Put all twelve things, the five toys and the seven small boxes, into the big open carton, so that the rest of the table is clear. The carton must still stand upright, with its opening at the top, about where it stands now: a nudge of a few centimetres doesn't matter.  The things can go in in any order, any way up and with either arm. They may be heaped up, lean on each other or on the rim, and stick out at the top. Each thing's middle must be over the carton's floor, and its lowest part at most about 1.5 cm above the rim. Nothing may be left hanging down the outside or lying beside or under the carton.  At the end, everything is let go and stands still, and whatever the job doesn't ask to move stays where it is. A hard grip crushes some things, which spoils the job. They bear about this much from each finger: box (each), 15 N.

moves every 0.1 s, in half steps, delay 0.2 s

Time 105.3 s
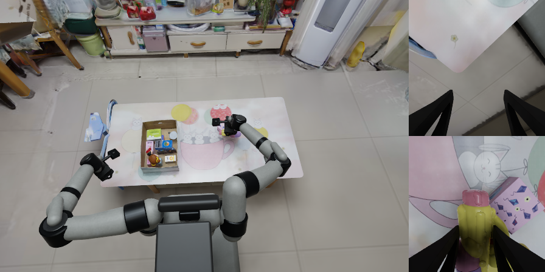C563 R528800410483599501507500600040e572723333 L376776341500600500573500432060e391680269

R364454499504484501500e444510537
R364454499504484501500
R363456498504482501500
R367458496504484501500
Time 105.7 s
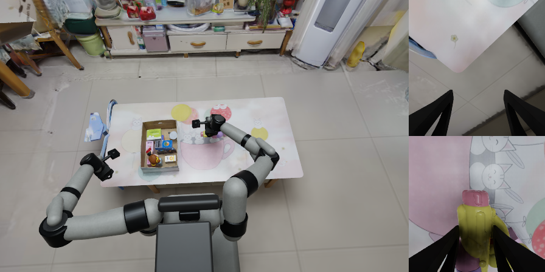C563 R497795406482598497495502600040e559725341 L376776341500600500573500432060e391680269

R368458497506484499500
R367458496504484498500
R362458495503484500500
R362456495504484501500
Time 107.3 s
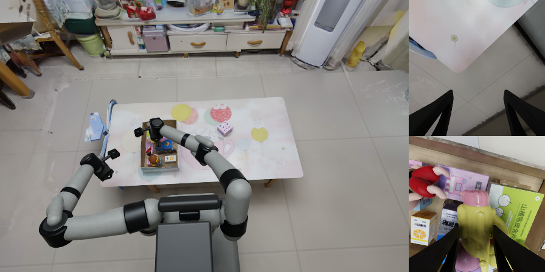C563 R428797399484599493470502595040e501725346 L376776341500600500573500432060e391680269

R503496510503500500534
R503496510503500500534
R501496508504502501522
R500494510
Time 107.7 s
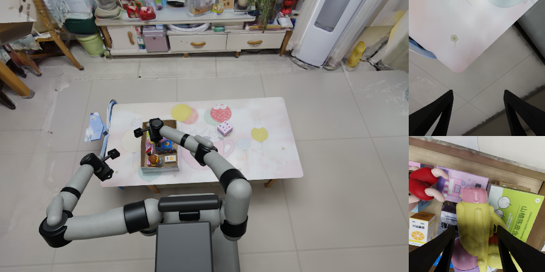C563 R427797400484599494470501595069e500725346 L376776341500600500573500432060e391680269

R501494508
R504498505
R504500505
R502500504
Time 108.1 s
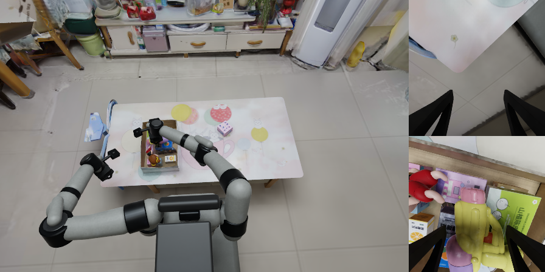C563 R427797400484598495470500595072e500725346 L376776341500600500573500432060e391680269

hold
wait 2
R510462503
R522424504501498498500
R569434518504492495500
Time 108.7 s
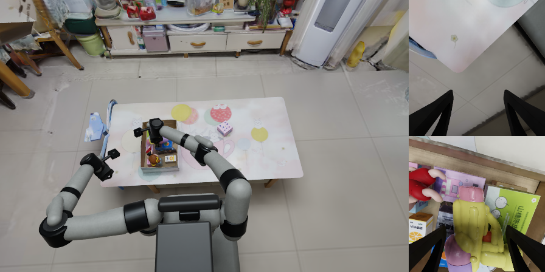C563 R427795400483598495471499596072e503724347 L376776341500600500573500432060e391680269

R609466528505490491500
R645506538503492487500
R650524537504490485500
R639524529505486486517
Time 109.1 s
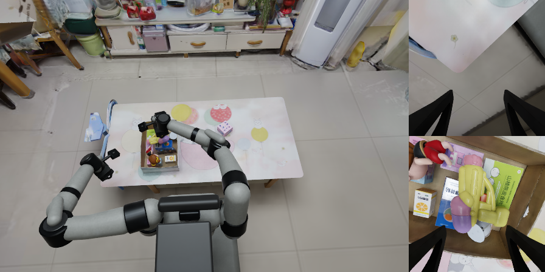C563 R444785406486599499465496593072e518721350 L376776341500600500573500432060e391680269

R632516528505484486517
R630514531505484486509
R636518533505486486500
R634518532507484485500
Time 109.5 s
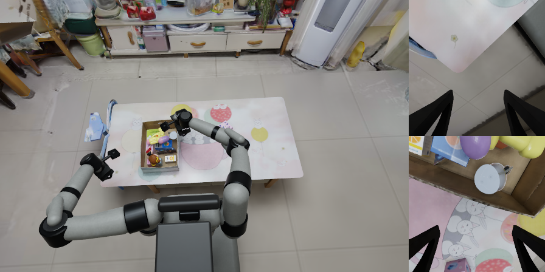C563 R468789411494600501455496589088e535720350 L376776341500600500573500432060e391680269

R633518534509484485500
R630516534507484485500
R631516533505484486500
R634516535505488486500
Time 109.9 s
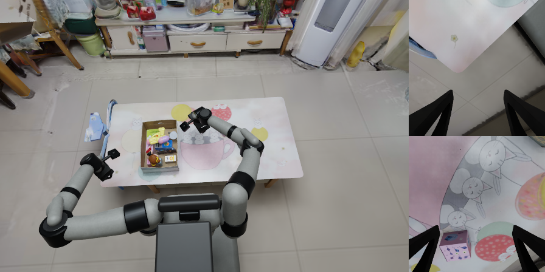C563 R497794418504600506443497582088e549717346 L376776341500600500573500432060e391680269

R634518535504490488500
R615534530503492490500
R597550524503494492500e514530495
R554562506498496496500e504540498
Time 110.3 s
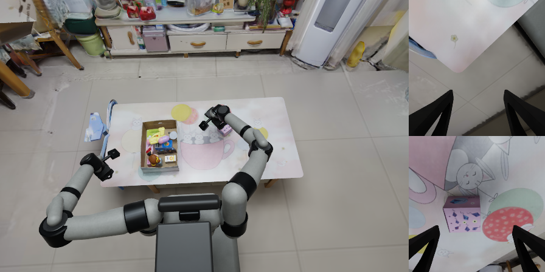C563 R520796425511599510436499577088e555716344 L376776341500600500573500432060e391680269

R523562493
R500536493
R486510499
R487500500
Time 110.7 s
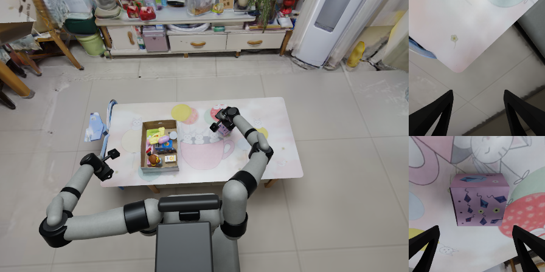C563 R532807426514599510436501577088e557721343 L376776341500600500573500432060e391680269

R492500501
R492500501
R492500501
R493500500
hold
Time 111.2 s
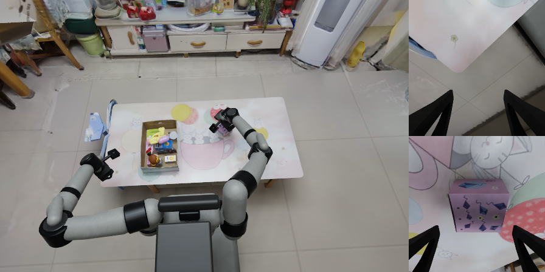C563 R531807426513599510435501576088e556722343 L376776341500600500573500432060e391680269

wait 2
R500522500
R499544502
R497548498500498500495
R495546491497498500495
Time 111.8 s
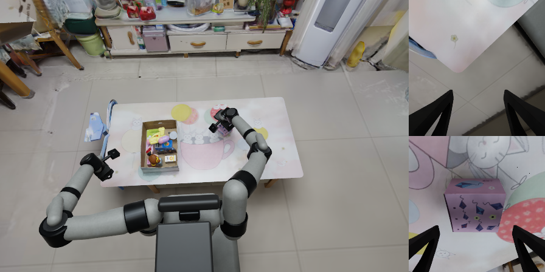C563 R531809428514598512435500576088e555723344 L376776341500600500573500432060e391680269

R496528495499500502495
R497516498
R498510499500500500495
R500506497498500499495
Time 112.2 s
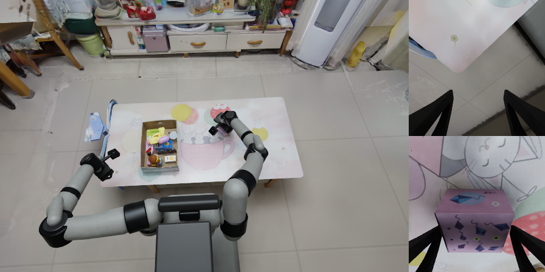C563 R530815427513598512434500575081e553726344 L376776341500600500573500432060e391680269

R500506497497500500495
R500504497499502502495
R501504496500502500495
R501506496498500499495
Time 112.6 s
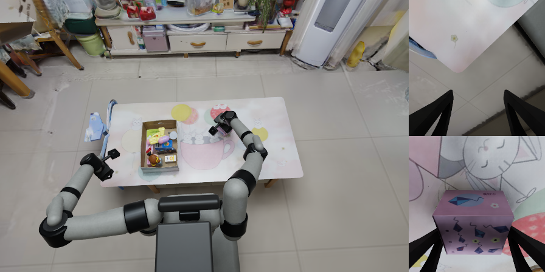C563 R530815427513598512434500575074e552727345 L376776341500600500573500432060e391680269

R502504497
R505504496
R505504496
R502504497
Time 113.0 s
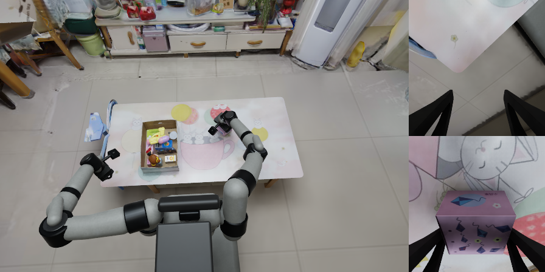C563 R530815427513598512434500575070e552727345 L376776341500600500573500432060e391680269

R500504497500500500495
R500504497500500500508
R500504497
R500502497
R500502497
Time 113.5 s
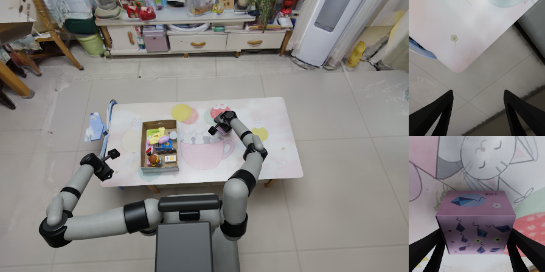C563 R530815427513598512434500575069e552727345 L376776341500600500573500432060e391680269

R500502497
hold
R501502498
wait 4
R497454498
R494408495
R475370491503508500500
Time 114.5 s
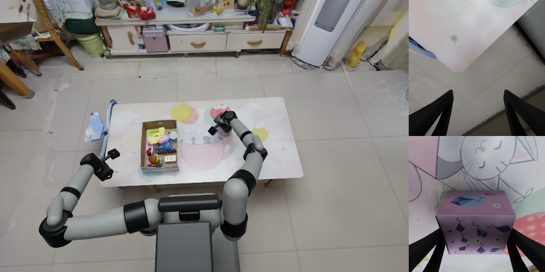C563 R529815425512599510434501575070e554724344 L376776341500600500573500432060e391680269

R454340497510516503500
R421358475509518505500
R408388455508520503500
R396410445506522505500e496468499
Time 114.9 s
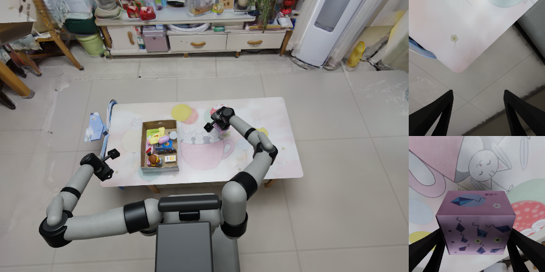C563 R520791420512599511441499581070e560715341 L376776341500600500573500432060e391680269

R391422442506524505500e481474508
R383430438506524505500
R367432436505522506500
R360436436507522508500
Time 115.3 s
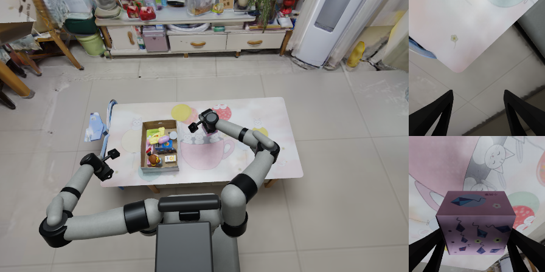C563 R501780406513599510459496591070e557709342 L376776341500600500573500432060e391680269

R364444434507524508500
R362458427505522506500e394468527
R359468424505520506500e380470521
R363494435509516505500
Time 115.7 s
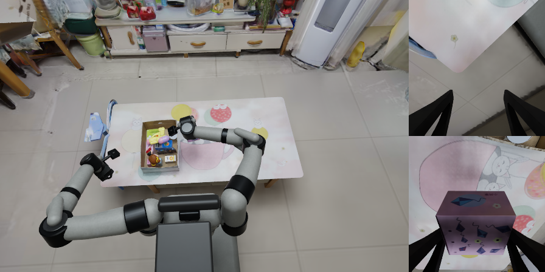C563 R479773393511599510476493597070e544707346 L376776341500600500573500432060e391680269

R369522437508516506500
R397566446505512506500
R422598458504510505500
R459592478500506503500
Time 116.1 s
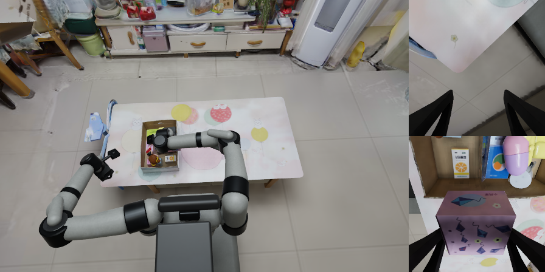C563 R452779378509599512490489599070e521710349 L376776341500600500573500432060e391680269

R475572491
R481548498
R485536503
R485518506
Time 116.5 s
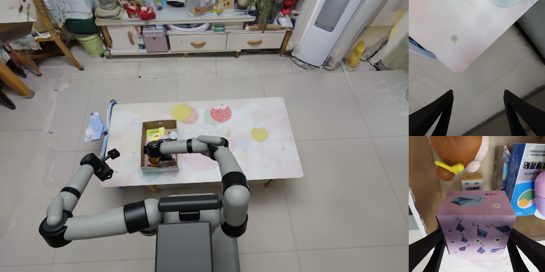C563 R449797375510599510494490599070e513721348 L376776341500600500573500432060e391680269

R488512506
R490500507
R490492507
R490488510506500502514
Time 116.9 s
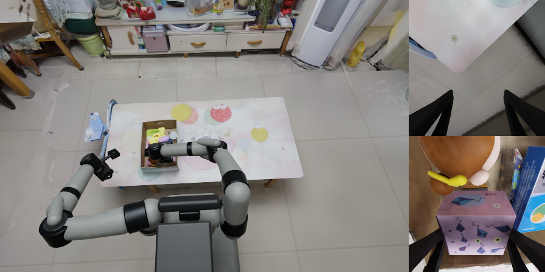C563 R449802374510599510494491599070e512725348 L376776341500600500573500432060e391680269

R490488510506500502512
R490488507503500502507
R492490504e494488501
R496492505
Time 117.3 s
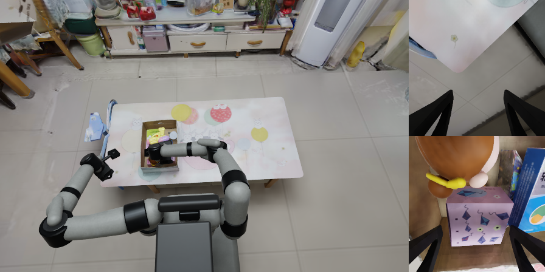C563 R448802375509599511493489599081e512725348 L376776341500600500573500432060e391680269

R496494505
R498496503
hold
hold
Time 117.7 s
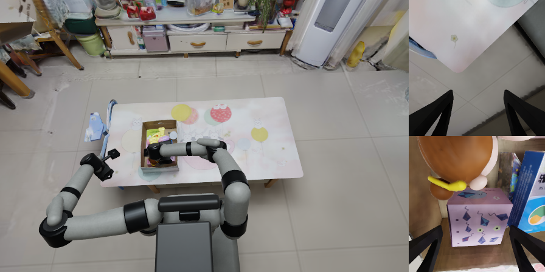C563 R447802375509599511494489599081e511724348 L376776341500600500573500432060e391680269

hold
hold
hold
hold
R505456496
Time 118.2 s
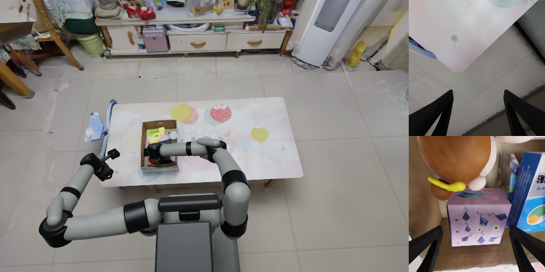C563 R447801375509599512494489599081e512723348 L376776341500600500573500432060e391680269

R510412490
R539388485500500500510
R577398481500500497510
R621430497505504496506
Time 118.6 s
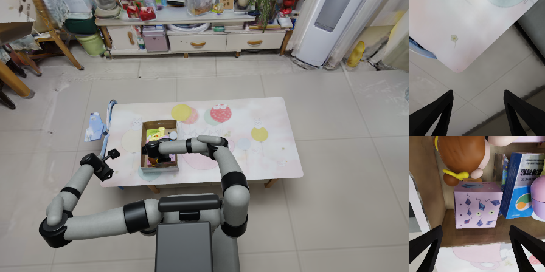C563 R448787371506599510492491599085e517715349 L376776341500600500573500432060e391680269

R640456499504504498500
R647484492
R645496488
R611498490e586440457
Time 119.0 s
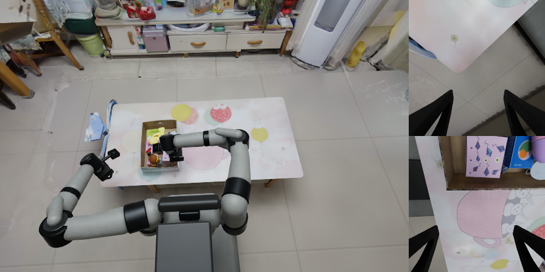C563 R472776369507599512492488599090e536701347 L376776341500600500573500432060e391680269

R582498492e554440459
R540492503
R516494502
R502502497
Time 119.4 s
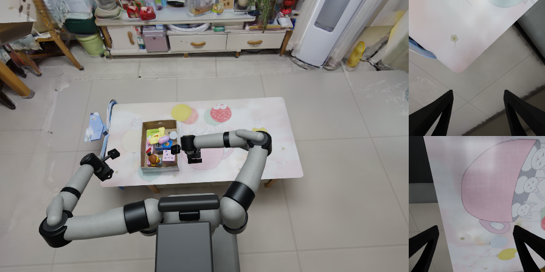C563 R488776367508599511494489599090e550693341 L376776341500600500573500432060e391680269

R501504496
R502502497
R502502494
R501502496
R501502496
R504502498
R501502498
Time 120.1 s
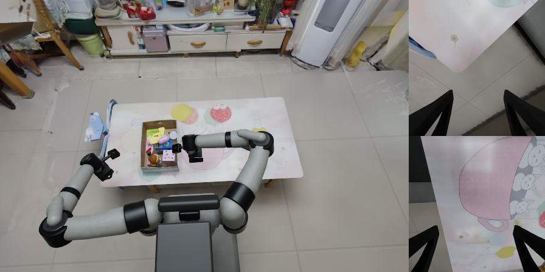C563 R489775368508599512494488599090e551692340 L376776341500600500573500432060e391680269

hold
hold
hold
hold
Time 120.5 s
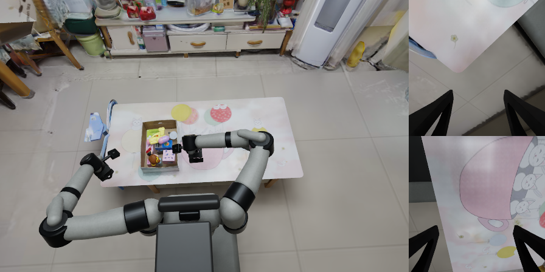C563 R489775368508599512494489599090e551692340 L376776341500600500573500432060e391680269

hold
hold
hold
hold
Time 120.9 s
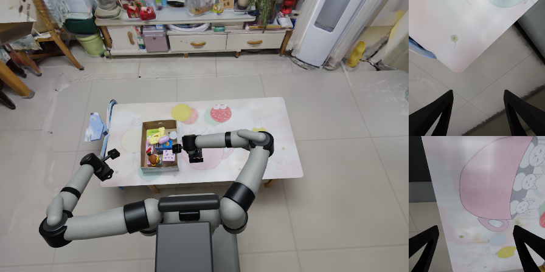C563 R489775368508599512494489599090e551692340 L376776341500600500573500432060e391680269

hold
hold
hold
hold
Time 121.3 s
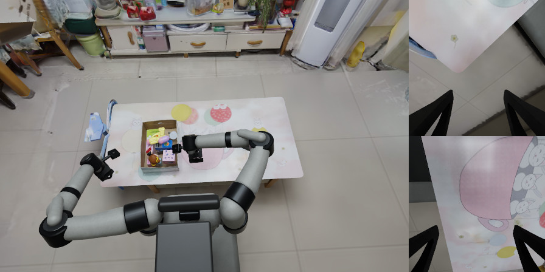C563 R489775368508599512494489599090e551692340 L376776341500600500573500432060e391680269

done
